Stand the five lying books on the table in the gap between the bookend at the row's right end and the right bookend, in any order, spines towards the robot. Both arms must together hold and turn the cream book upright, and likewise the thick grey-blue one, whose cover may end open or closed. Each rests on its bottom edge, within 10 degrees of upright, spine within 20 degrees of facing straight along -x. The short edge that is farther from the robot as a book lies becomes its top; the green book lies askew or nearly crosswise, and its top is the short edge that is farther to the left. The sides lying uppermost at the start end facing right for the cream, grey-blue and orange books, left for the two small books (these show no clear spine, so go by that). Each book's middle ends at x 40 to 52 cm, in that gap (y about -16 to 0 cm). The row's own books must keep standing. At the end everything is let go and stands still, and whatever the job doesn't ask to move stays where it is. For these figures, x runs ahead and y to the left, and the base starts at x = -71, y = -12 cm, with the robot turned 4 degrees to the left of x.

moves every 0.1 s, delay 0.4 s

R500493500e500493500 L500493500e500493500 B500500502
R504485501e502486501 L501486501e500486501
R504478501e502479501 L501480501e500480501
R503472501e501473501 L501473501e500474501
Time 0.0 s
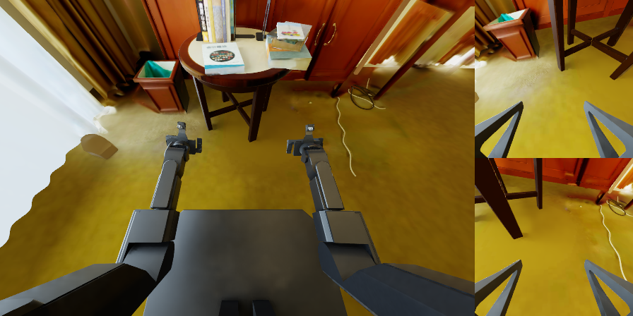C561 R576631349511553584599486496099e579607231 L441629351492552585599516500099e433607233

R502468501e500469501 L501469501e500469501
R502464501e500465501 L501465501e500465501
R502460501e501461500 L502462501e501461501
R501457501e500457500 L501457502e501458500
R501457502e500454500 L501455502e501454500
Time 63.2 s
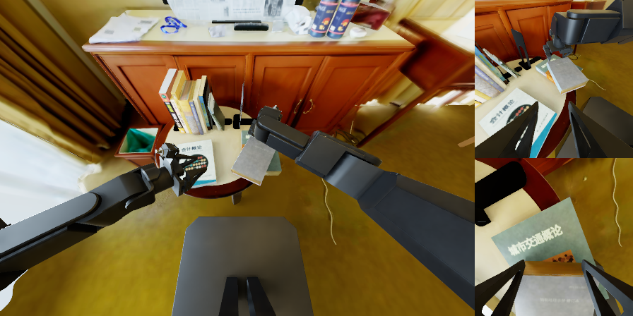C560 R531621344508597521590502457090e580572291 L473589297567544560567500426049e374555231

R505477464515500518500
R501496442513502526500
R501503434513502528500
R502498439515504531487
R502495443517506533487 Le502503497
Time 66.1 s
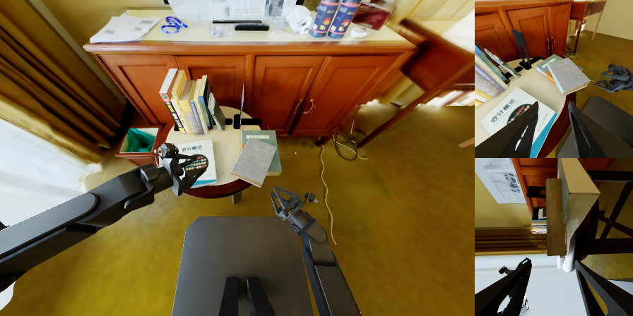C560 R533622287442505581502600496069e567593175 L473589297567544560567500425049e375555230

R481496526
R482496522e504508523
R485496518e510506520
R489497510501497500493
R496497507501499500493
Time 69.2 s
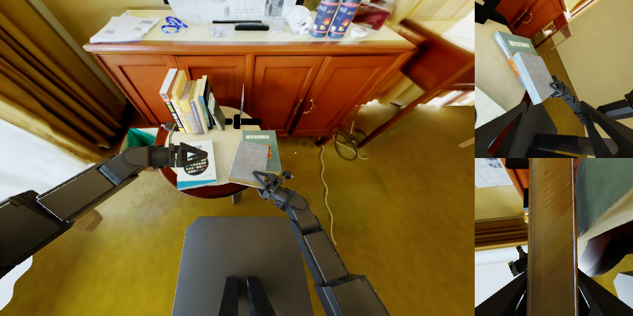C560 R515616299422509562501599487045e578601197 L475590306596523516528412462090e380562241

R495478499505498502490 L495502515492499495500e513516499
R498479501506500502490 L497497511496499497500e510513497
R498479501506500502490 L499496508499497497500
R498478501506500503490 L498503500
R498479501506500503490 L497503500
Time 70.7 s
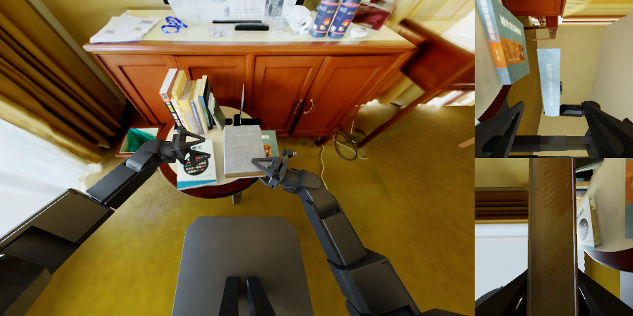C560 R512594300409501542500600498045e588601209 L475593314600500508500400500097e391576244

L504500501
L509500502
L519502502e519520498
L526502502e527527497
L534493504502500495500
L534498500
L534497501e529522502
L535496500e532523501
L534486503503500495500
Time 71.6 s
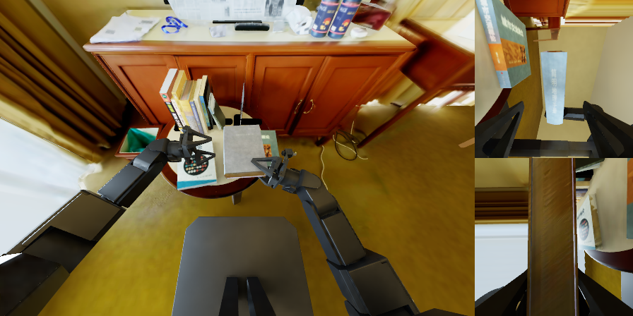C560 R512594300409501542500600498045e588601209 L482595316600501508501400501097e397582244

L527492499
L519493499
L516492497e516510498
L513491498502501499460e515509498
L508486501502499497460
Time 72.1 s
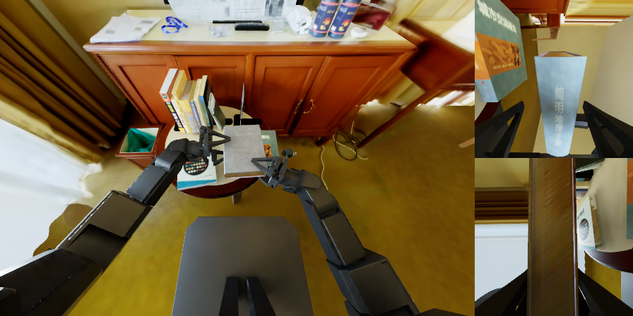C560 R512594300409501542500600498045e588601209 L495596317600500508500400501097e409591245

L503492497502501498460
L502493497502501499460
L502496498501500500460
L502497498500500500460
L501498498500500500460
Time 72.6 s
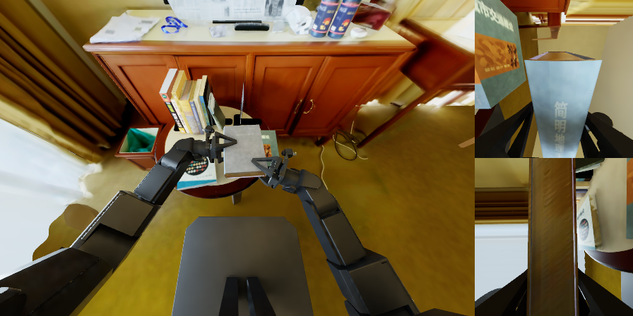C560 R512594300409501542500600498045e588601209 L500596317600500508500400501056e413593246

L501498498500500500460
L501499498
L501499498
R500498500502500500490 L500496498503500500490
R499496500505500501490 L500493498506500500490
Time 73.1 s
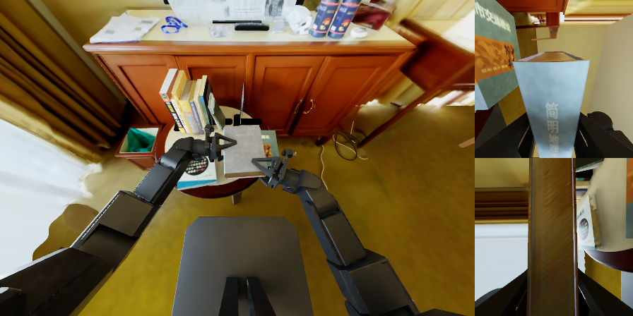C560 R512594300409501542500600498045e588601209 L500595317600500508500400500045e413593246

R499493500510500501490 L499487498510500501490
R497492500512500502490 L498484499513500501490
R495486501519499502490 L495474499520500502490
R493482502524499503490 L494467499525500503490
R491474506531499504490 L492455499532500504490e495494505
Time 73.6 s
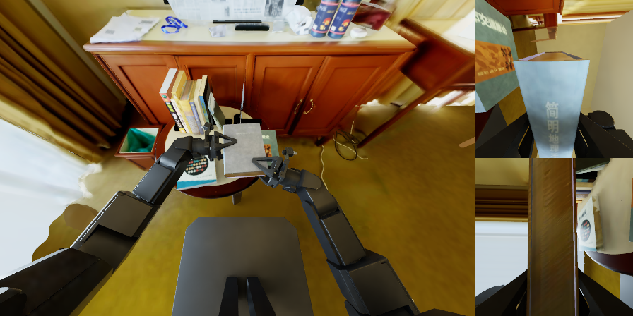C560 R512593300409498542500600505045e588601209 L500592317600499509500400494045e412593245

R491469510536499505490 L491448500537500504490e495493510
R490463515539499506490 L492442500540500504490
R489461517540499506490 L491441500541500505490
R489458518540499506490 L491441498541499505490
R490458519538499506490 L491445498540499504490
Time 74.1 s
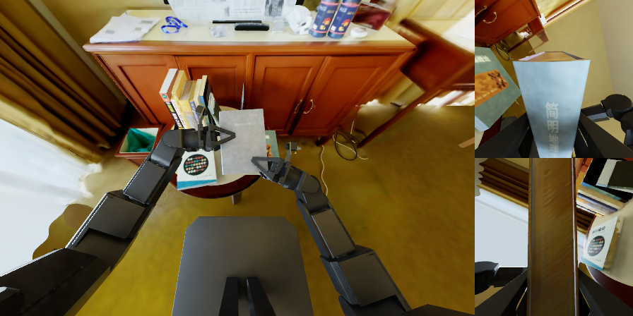C560 R510585300409478535497588547045e585602213 L499576315600499509503413451045e411592246

R491462518532500506490 L492454499534499504490
R491466517527499506490 L492460501528499504490
R493472513520499505490 L494469501522499503490
R495477512515499504490 L495476503517499502490
R496484508510500503490 L496484504511499502490
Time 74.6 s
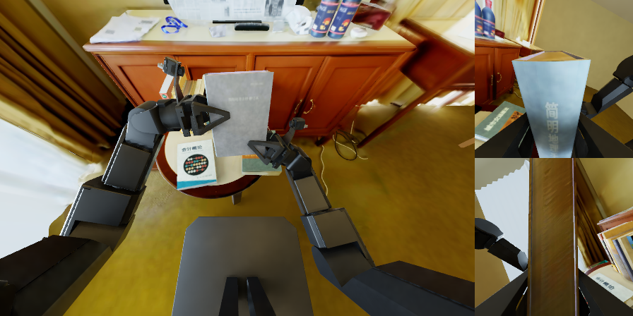C560 R506566306411456509492535593045e576604236 L495549312600499509508467406045e408588253

R497488507506500503490 L497488504508499502490
R497492505502499502530 L498493505504499502490
R498496504500499502530 L498497506
R498498504498500501527 L498498506
R498510506494500498507 L498490503501500497490
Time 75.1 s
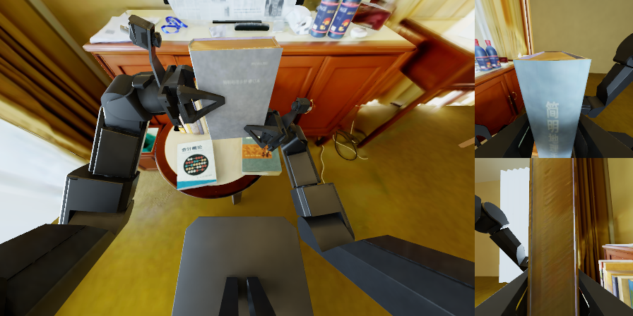C560 R504556310413452493490502599045e569602252 L494537310600499509509498400045e408584259

R499514506494500498500 L499488500502501497490
R500514506494501498500 L499489500502501497490
R500513506494500498500 L499491501
R505513504496500498500e512499497 L499492502
R509510503 L499492502
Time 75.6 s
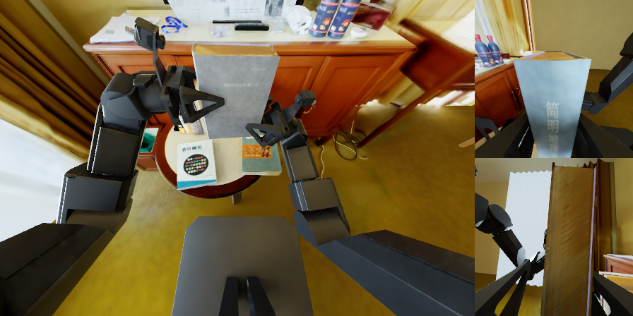C560 R504550309415449488489494599073e567601255 L493540312599504511511498401045e407584260

R521516504 L499494502
R529520505 L499496501
R538525508 L499498501
R543528508497501499500
R541532506492503500500 L500503503499497502490
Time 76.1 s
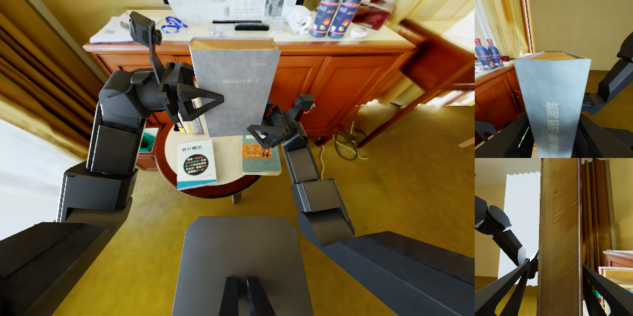C560 R506554310415449490489499599073e571601254 L493538311599502510510499401045e407583260

R536535504487505500500 L500508505499494505490
R529540496479507502500 L500520508498488511490
R525543492473509503500 L502527507496484514490
R523544486470511504500 L503537507494480517490
R521540483471511504500e514500438 L504541507494478518490
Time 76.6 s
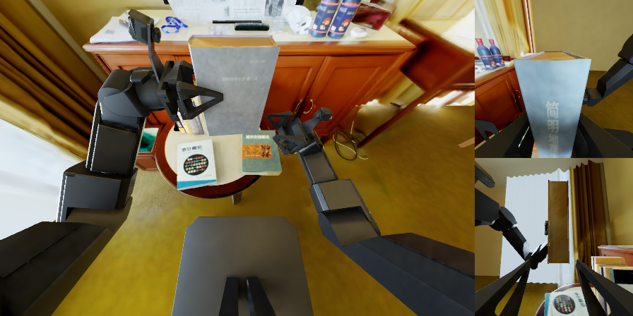C560 R524565312415448494491504599073e584599250 L493539313599504513513499401045e407584260

R520536482471510504500e515495442 L508544507495476513490
R518537482471509502500 L513543506497476507490
R517535482471510505500 L514548506497474502490
R516536481471510505500 L514551508499473499490
R518534483472510504500 L514549509502474495490
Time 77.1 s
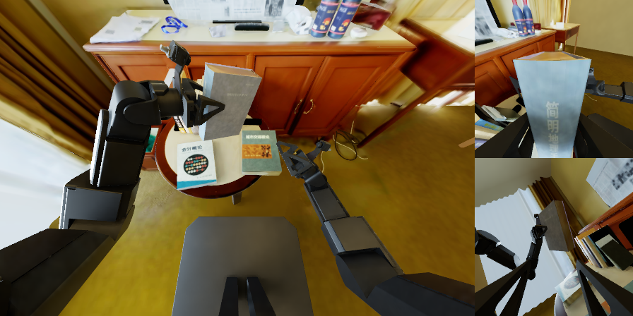C560 R536587309422449536505553585073e590601225 L489556326579534550553500415045e410588255

R519532484472510504500 L513551513505474495490
R520533484472510504500 L512553512509475495490
R519532484473510504500 L514553510512477494490
R517528486476509504500 L515548508512481494490
R515522489479508503500 L514543508512483496490
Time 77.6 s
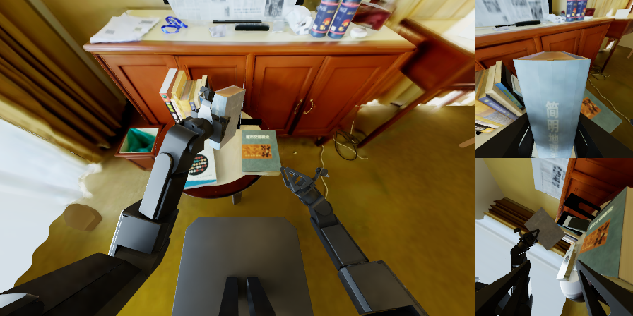C560 R544610302435475572511591541073e593597201 L489579337540532586590504456045e432602240

R511513494486506502500 L513529504508489498490
R508503497492503501500 L512519501504494499490e509499506
R505498500497502501500 L507505498503497500490e497499506
R504494501 L510494499502502502490
R503495501 L511485500504503501490
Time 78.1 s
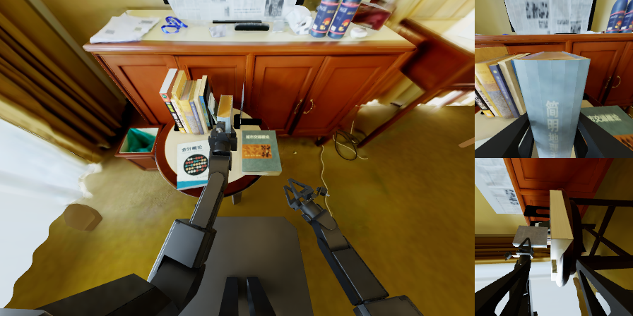C560 R552629295449510585507600493073e594591187 L490599345504505600600501496045e455607228

R502495501 L509482501505502501490
R502495501 L509483501504502500490
R502496501 L509485500503502500490
R502497500 L507487500503502500490
R501498500 L503488499
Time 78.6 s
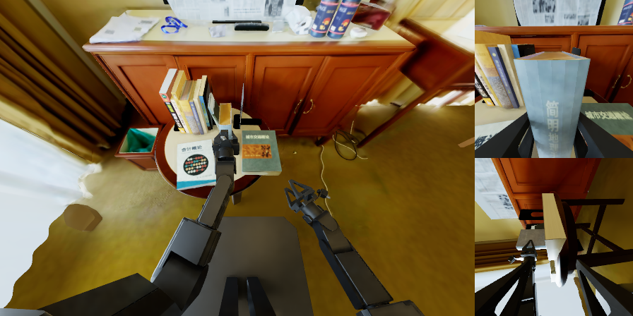C560 R553631294451514586505599487073e594590186 L489606345497505600600500503045e457607229

L501489500
L500492500
L500496500
hold
hold
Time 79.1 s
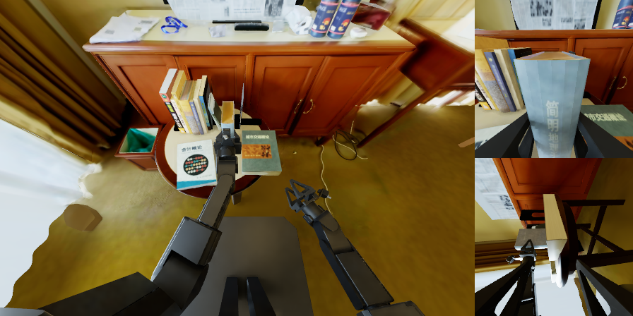C560 R553630294451514586505599487073e594590186 L492604345500503600600500500045e457607229

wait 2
L500501506
L501501512
L501503526
L501509536e493493540
L500513544e493490548
L502512547498501503490
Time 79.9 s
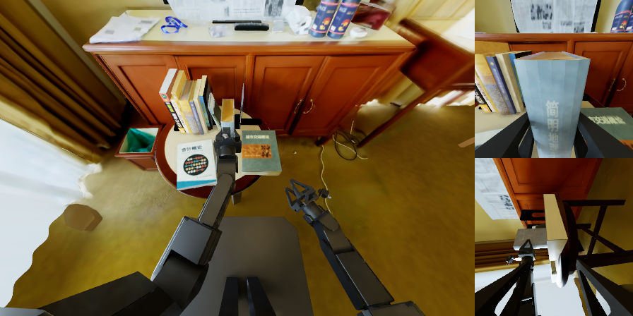C560 R553630294451514586505599487073e594590186 L492602346500501600600500500045e457607232

L497516542498500502490
L493520535497499502490
L486523523495498500490
L483522515496498499490e488493515
L478516508497499500490e481495509
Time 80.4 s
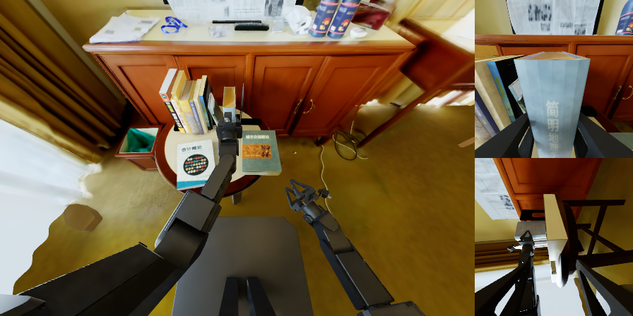C560 R553630294451514586505599487073e595590186 L493600364501498600600500499045e455604249

L476511506498500503490
L473508503
L476507502
L479508501
L481509500
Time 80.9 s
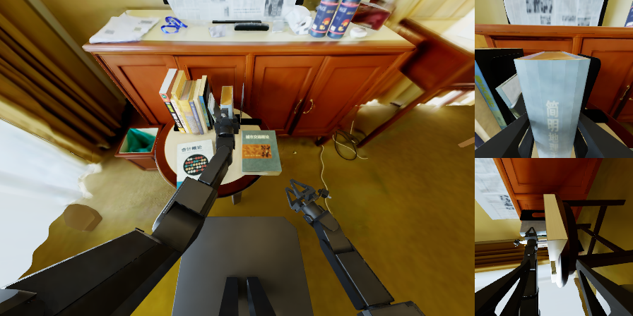C560 R553630294451514586505599487073e595590186 L489606372502500600600500498045e452601257

L483511500
L484515500498497500490
L487516499497497500490e493498500
L489518499496498500490e493498501
L491515500497499502490
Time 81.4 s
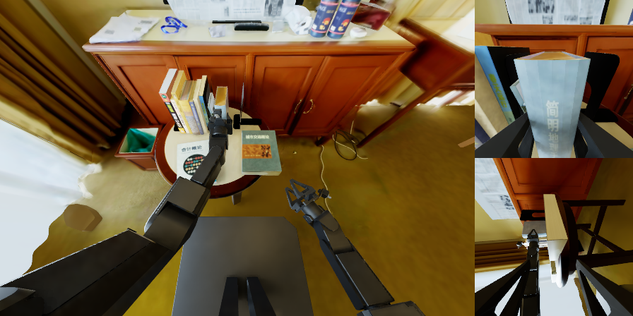C560 R553630294451514586505599487073e595590186 L483607373503499600600500497045e447600257

L493511501
L495509501
L495509501
L495509501
L495509501
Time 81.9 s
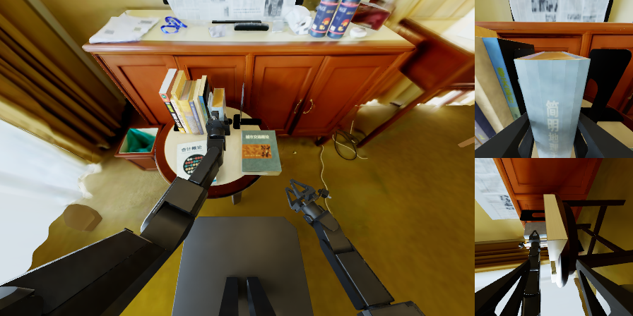C560 R553630294451514586505599487073e595590186 L480609373501499600600500499045e445600257

L496507501
L497505501
L497504500
L498504499
L498504499
L498504499
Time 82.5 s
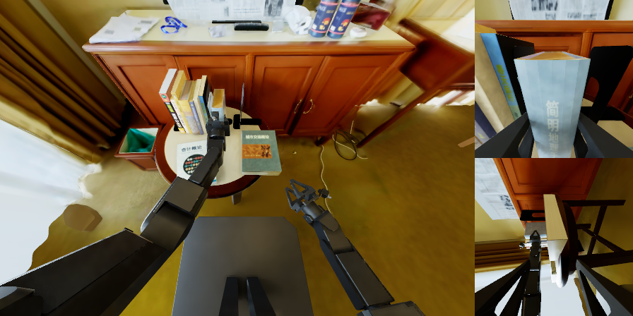C560 R553630294451514586505599487073e595590186 L480610373501500600600500499045e445600257

L498504499
L498504499
L498503499
L498503499
L499502499
L499502499
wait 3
R500501504502498500505 L499501499500500500519
R499504507503497501505 L499501499500500500519
R498511516504496503515 L499501499499500500517
R497515523506495504512 L503501499
R492517528504496504514 L503500494
R488518528502497503508 L502501488
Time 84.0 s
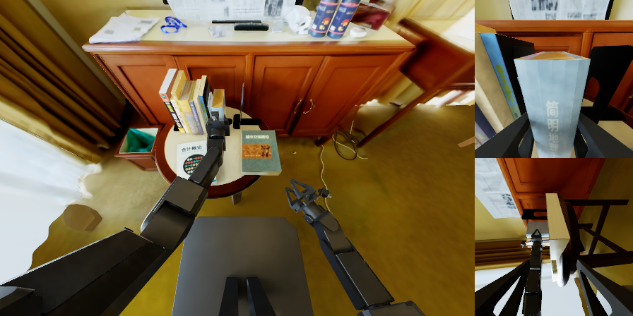C560 R553629295450511586505599490076e594591187 L479610373500500600600500500052e445600258

R481512526500498503500 L502499475
R478509525 L503502462
R479505523 L505504450
R479505522 L504501446
R482504518 L505497450
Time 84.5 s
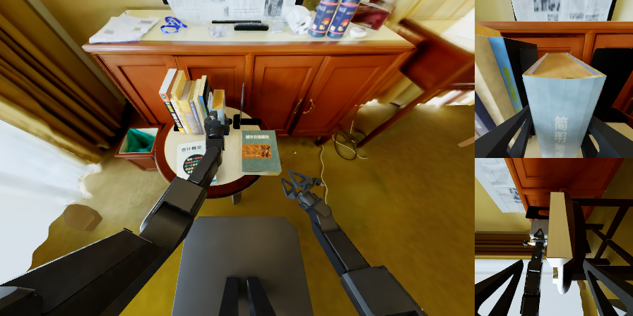C560 R551632307443500582501600501095e593597200 L478608372499500600600500501061e444601255

R484504514 L506496455
R488505508499499500477 L506495468
R491505504499499500477 L505497477
R493504501499500500487 L505498488
R493504500 L505499492
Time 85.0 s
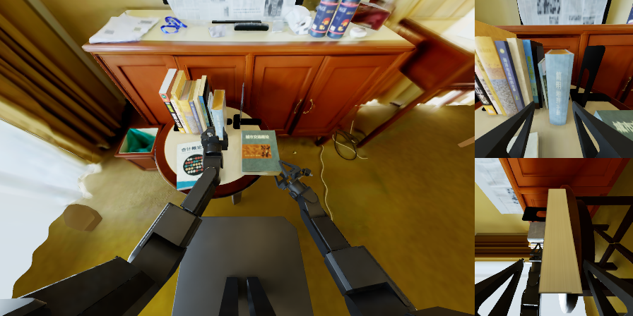C560 R544632317443499582499600501096e588601210 L477610351499501600600500501061e441605239

R493504500 L505501494
R494504500 L505501494
R494504500 L505502494
R495503500 L505501494
R497501500 L503502495
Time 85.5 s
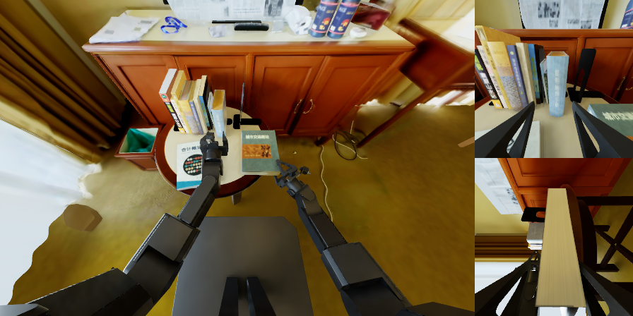C560 R543632319444499583499600501071e587601212 L478608346499500600600500501061e440605232

L501500497
hold
hold
hold
hold
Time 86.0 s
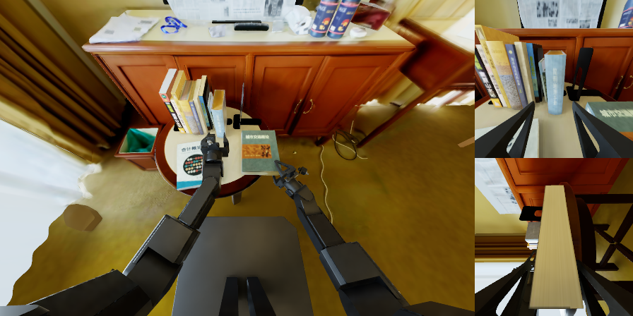C560 R542633319443500582499600500071e586602212 L479609344500500600600500500061e440606232

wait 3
R500499500500500500460 L497497496499503498500
R500499500500499500460 L493494491498506495500
R500499500500500499460 L481485480495511490500
R501498501501500500464 L474478473492516486500
R500495500501500500467 L464465466493520483510
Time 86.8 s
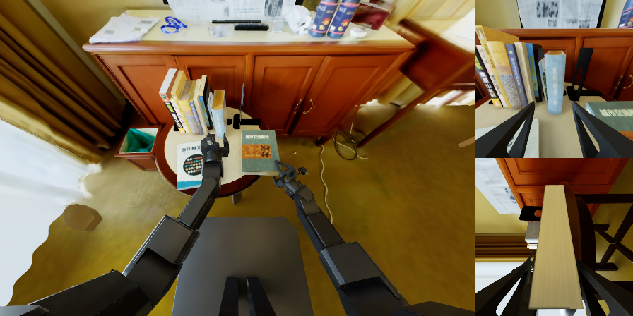C560 R542633319443500582499600500064e586602212 L479609344501501600600500499061e438605230

R501493501500500500467 L465460463492523481510
R498485499502498501467 L471458461492523482518
R496475498505497501490 L478461461492524482513
R488463495512492503490 L488464461491524481515
R482450494519488505490 L490469462490524482509
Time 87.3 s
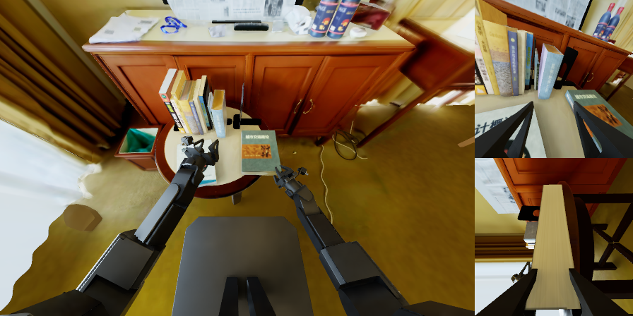C560 R542634319443501582500600499034e586602212 L472603330534513593591470471067e417598220

R476438496526484508490 L497473466491521484506
R475432501530483509490 L499478472492518487500
R474430504532483509490 L501484481494512490500e491488499
R475434502530483509490 L500492489497507495500e496494500
R478444499526485508490 L499495496498503496500
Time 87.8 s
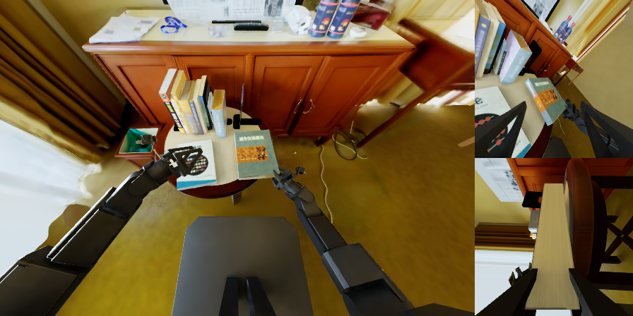C560 R536628313432492573497600508034e588601213 L468586308576507564552433446089e391579212

R480450499523487508490 L498498501
R485460501517491507490 L497499503
R489467503513495506490e490501517 L497499503
R496475504508499506490e491501508 L497499503
R501479505505502505490 L497499503
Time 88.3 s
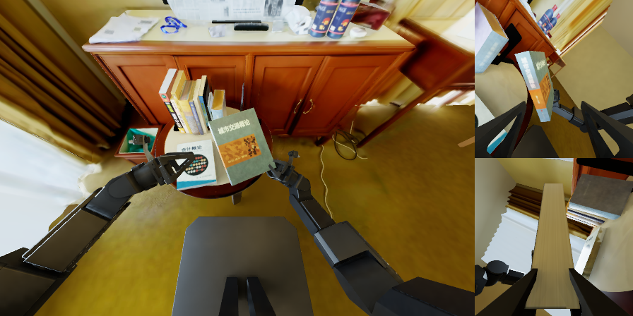C560 R523605310417458537477586545034e587602226 L469580300587500549532424444090e386573212

R504481507504503505490 L497500503
R504481506504502504490 L498500503
R504481505504502504490 L499499502
R504481505504502504490 L499499502
R502482504505502503490
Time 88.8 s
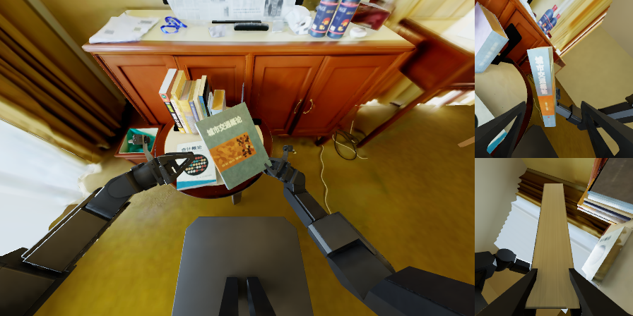C560 R519600309415453524470580551034e585602232 L469580300587500549532424444090e386572212

R500485503504501503490
R499491502
R499496500
hold
hold
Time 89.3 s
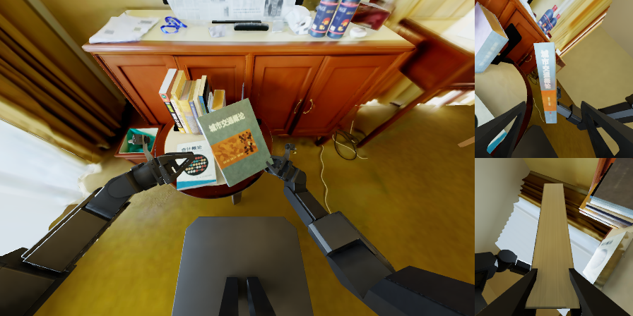C560 R520597310417450525469578554034e585602232 L469580300587500549532424444090e386572212

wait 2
L504499503
L508500506
L517499512
L526499515
L532497517
L534497518
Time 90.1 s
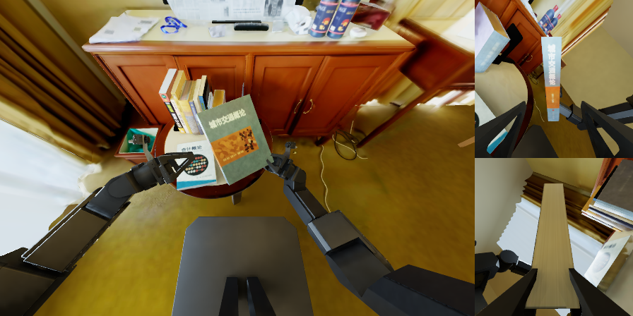C560 R520595310418448525468577555034e585602233 L469581301587501550533423445090e386573213

L535497518
L534497517
L530497514
L527497513
L520498509
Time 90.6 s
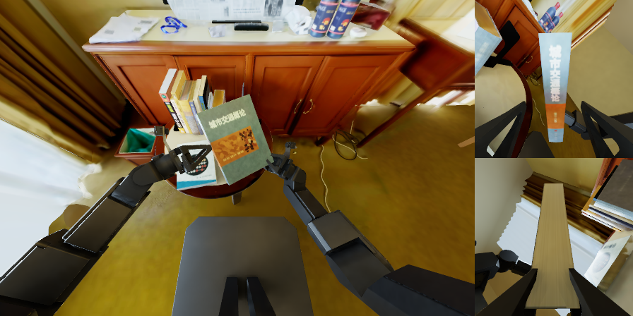C560 R520595310418448524468577555034e585602233 L480581309586501550533423445090e394582221

L514498506
L508499502501501501460
L505498501501501501460
L503497501501501500460
L503497501501501500460
